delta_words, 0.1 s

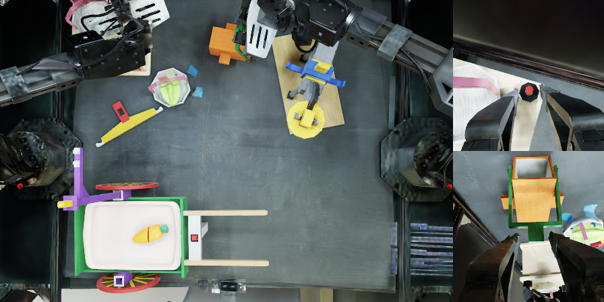R 17 737 286, -38 92 8, -21 0 -98, 32. L -219 714 339, -26 65 72, 94 0 34, 23. Camera 852, -1 100 3, 100 1 0

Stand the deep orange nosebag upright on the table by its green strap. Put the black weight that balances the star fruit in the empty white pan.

R down 1 near 1 tipaway 0 close 7 L right 0 tipaway 0 close 7
